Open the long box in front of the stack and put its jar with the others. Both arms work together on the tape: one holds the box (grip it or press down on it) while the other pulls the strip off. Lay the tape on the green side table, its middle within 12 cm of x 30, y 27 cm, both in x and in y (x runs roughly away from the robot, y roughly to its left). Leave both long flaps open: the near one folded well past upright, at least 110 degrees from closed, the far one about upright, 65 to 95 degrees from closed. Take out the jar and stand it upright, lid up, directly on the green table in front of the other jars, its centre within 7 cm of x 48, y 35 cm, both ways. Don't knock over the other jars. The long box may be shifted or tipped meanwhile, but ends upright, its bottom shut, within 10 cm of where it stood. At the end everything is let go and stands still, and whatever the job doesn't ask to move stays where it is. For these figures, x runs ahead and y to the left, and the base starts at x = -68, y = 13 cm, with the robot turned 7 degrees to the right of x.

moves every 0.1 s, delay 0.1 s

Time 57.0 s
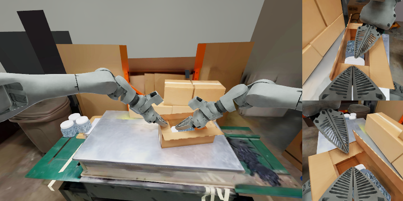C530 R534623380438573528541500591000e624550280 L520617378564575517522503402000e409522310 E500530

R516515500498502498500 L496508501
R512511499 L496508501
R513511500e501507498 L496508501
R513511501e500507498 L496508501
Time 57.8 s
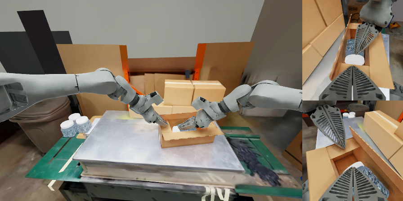C530 R538624381439574528542500591000e625551279 L521617378564575517522503402000e409522310 E500530

R503489501 L496491501e498499500
R503479501 L499482500e498496499
R511481502500497496500 L501491499499500504500
R520489504501494492500 L504499500500501507500
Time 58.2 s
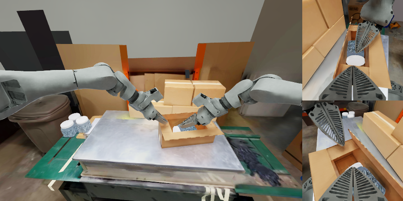C530 R541619381442577527541500591000e624548281 L520612378562577517522503403000e411520310 E500530

R534493508501490486500 L510503503501504512500
R545495508501487481500 L513507505502505516500
R547493510501487479500 L516505504502506516500
R544492510502486480500 L516505503502506516500
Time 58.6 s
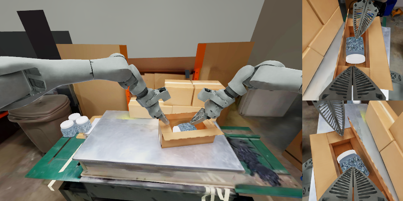C530 R557617383456587521527491596000e623544285 L523614378549586515516508402000e421515314 E500530

R531493508501489486500 L513504503502504512500
R519495505501493491500 L511502502502503508500
R508500502500496496500 L504502502501501504500
R501502500
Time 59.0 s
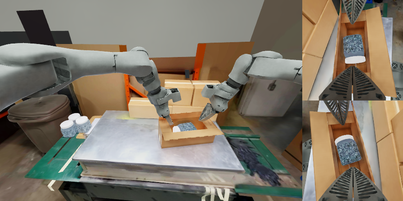C530 R569615386470594518513486598000e620540290 L527616379537591515509513401000e435510317 E500530

R500503499 L499501502
R500503499 L499500502
R500503499 L499500502
R500502499
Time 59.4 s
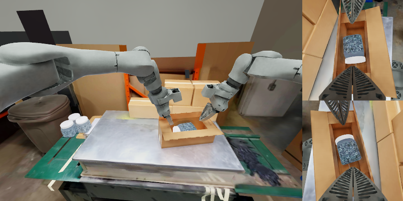C530 R569615386470594517512486598000e620540290 L527616379537592515509513401000e436510318 E500530

R499502500
hold
R499509501 L502507500
R499517502 L504514500
R499526503 L507523498
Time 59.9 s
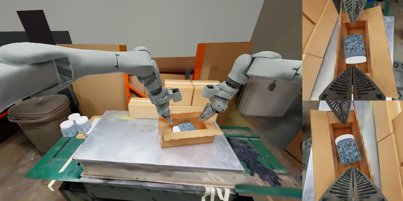C530 R569616386470594517512486598000e620540290 L527617380536592516509513401000e437511318 E500530

R498530503 L509527498
R496528501 L508525498
R495524499 L506521499
R494520498e500502501 L505519499
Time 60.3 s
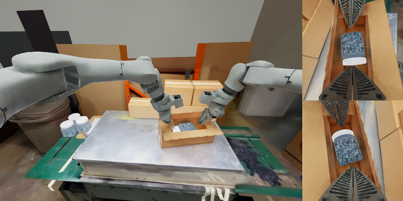C530 R568625388471594517512485598000e619543291 L530625379536592516510513401000e439515319 E500530

R494519498e500501501 L505518500
R496506502 L503512500
R498501502 L501506499
R498500501 L500504500
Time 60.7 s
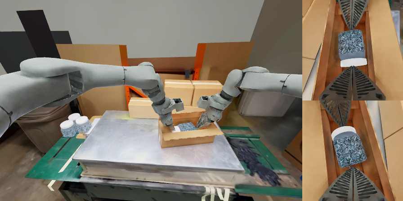C530 R567631387471594517512486598000e619544291 L531629379537592516510513401000e441518320 E500530

R498500501 L500504500
R498501501 L500503499
R498501501 L500503499
L500503499
L500503500
L500502500
L500502500
R499501500 L502501500
R496501500 L506500500
R494501499 L508500500
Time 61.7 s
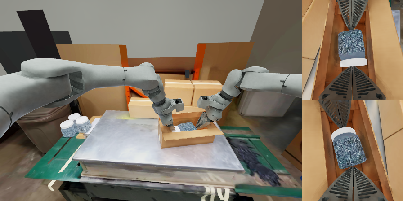C530 R566630387470594517512486598000e618544291 L532629380536592516510513401000e441518320 E500530

R495501499 L507499500
R495500499 L506499499
R494500498 L505497499
R494500498 L505495499
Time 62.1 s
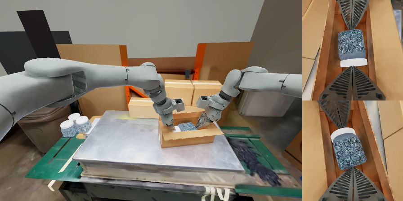C530 R566631387471594517513486598000e618544291 L532630380535592516510513401000e442518320 E500530

R493500497 L505493498
R493500497 L505492498
R494500497 L506491499
R494500497 L507491499
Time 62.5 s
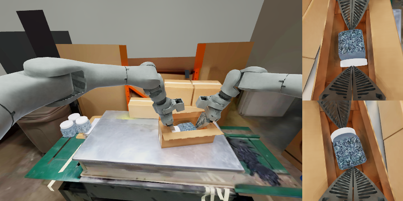C530 R565631387471594517513486598000e618544291 L531629380535592516510513401000e442518320 E500530

R494500497 L508491499
R494500497e501494501 L508491499
R493500497e501494501 L508491499
R491497499 L507491498
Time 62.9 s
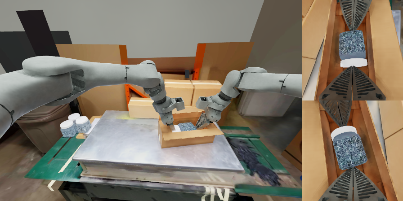C530 R565631386472594517513486598000e619543291 L531628380535592516510513401000e442517320 E500530

R490496500 L507492498
R491497499 L507491498
R491497499 L507491498
R491497498 L507491498
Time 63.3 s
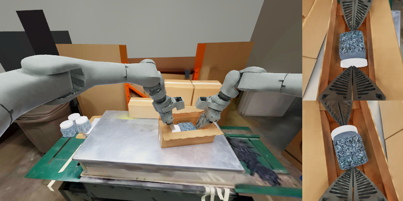C530 R565632386472594517513486598000e619543291 L531627380535592516510513401000e442516320 E500530

R490497498 L508491497
R490497498 L508491497
R491497499 L508491497
R491497499 L509491497
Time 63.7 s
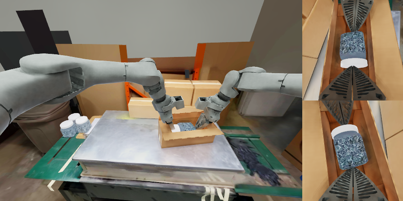C530 R564632386472594517513486598000e619542291 L531626380534592516510513401000e442516320 E500530

R492497499 L509492497
R492497499 L509493496
R492497499 L509494496
R492497499 L510494497
R492497499 L510494497
R492497499 L510494497
R492497499 L509494497
R492497499 L509494497
R492497499 L510494497
R492497499 L510494497
R492497499 L509494497
R492497499 L509494497
R488498498 L507490496
R485499497 L505485496
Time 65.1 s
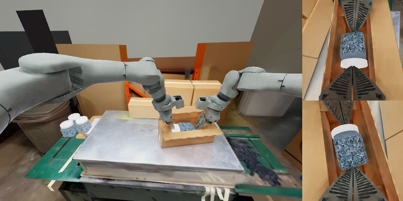C530 R564632386472594517513486598000e618542291 L530625380535592516510513401000e441515320 E500530

R483499497 L504483496
R483500497 L505484496
R483501497 L505486496500502498500
R483502496 L505487495
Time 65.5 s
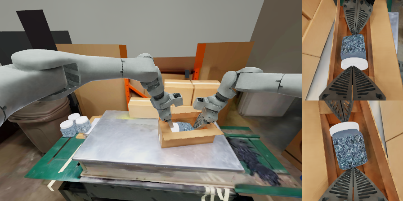C530 R562632386472594518513486598000e618543292 L528622380534592516510514401000e439513319 E500530

R484502496 L505488495501502498500
R484502496 L506489496
R485502497 L507489497502501499500
R486502497 L507490497
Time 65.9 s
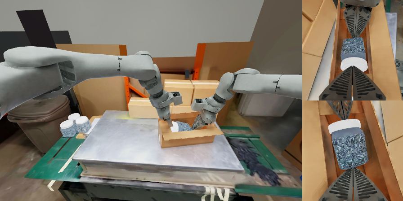C530 R559634385472595518513486598000e617543293 L527619380534592518510515402000e437512318 E500530

R486501497 L507491496
R486501497 L507492496501501498500
R487501497 L507492496
R488500497 L507493496
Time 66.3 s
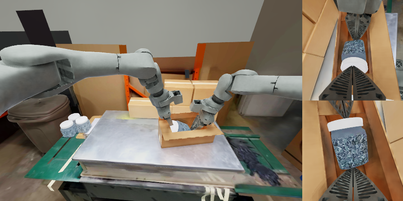C530 R558635385472595517513486598000e617543293 L527617380534592520510518402000e436511318 E500530

R489500498 L508495496501501499500
R490500498 L509495496
R491500498 L510495496
R492500499 L510496496
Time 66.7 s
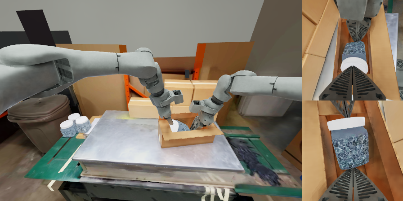C530 R557636385472595517513486598000e617544293 L527616380534592522510519402000e436511318 E500530

R492501499 L510496496500502498500
R491501498 L510496496
R491501498 L509496496501501499500
R491501497 L509496497
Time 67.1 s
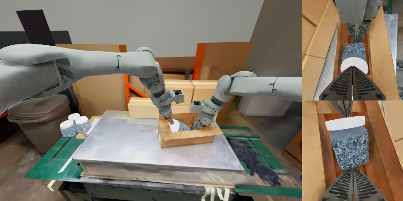C530 R558637385472594517513486598000e617544293 L529616380534591523510520403000e436511318 E500530

R491501498 L509497496
R492501499 L510497496
R492502498 L509497496500501499500
R491501498 L507498496e502493499
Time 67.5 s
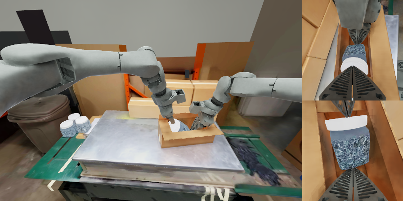C530 R558637385472594517513486598000e617545293 L530615380534591524510521403000e437510318 E500530

R491500498 L506499495e502493499
R491499498 L506498495
R492499498 L506498495
R492499498 L506498495
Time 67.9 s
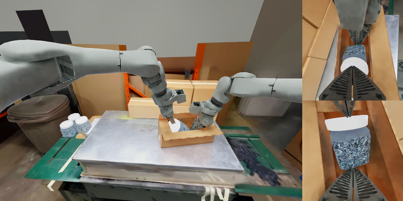C530 R557638385472594517513486598000e617545293 L530615380534591524510522403000e438509317 E500530

R492499498 L506498496
R492499498 L506499496
R492499498 L506499496
R492499498 L506498496
R492499498 L506498496
R492499498 L506499496
R492499498 L506499496
R492499498 L506498496
R499500499 L508497496501501499500
R506500500 L511496496503501499500
R512498501 L514496496504501499500
R517497502 L514498497504501500500
R517493502 L516499499505501501500
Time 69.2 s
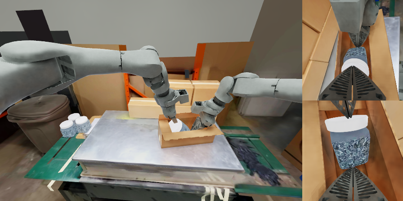C530 R560637385470594517512486598000e617545292 L533613380535589528509527404000e438509318 E500530

R514489502 L520499499505501501500
R508488502 L522501498504501501500
R505489502 L521502499504500500500
R504490502 L521502500505500500500e519499501
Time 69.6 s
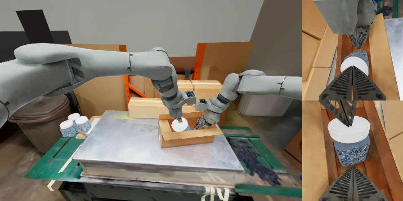C530 R563634385470594516512487598000e619544291 L541613381534587535508534406000e443510318 E500530

R505490502 L520504499505500501500e521498500
R505489502 L521497503505500500500
R506489502 L519498502504500500500
R509481503 L509497500504500501500
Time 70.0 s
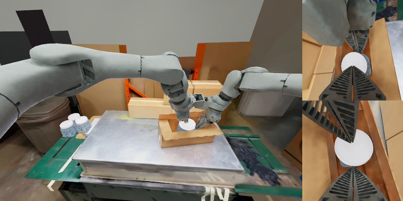C530 R565630385470594516512487598000e619542290 L549614381534585541509541409000e450511319 E500530

R512472504 L503494498504500501500
R514466506 L500491497504500501500
R515464506 L499491498505500500500e500488497
R513471505501503501500 L499494498503498498540e498490498
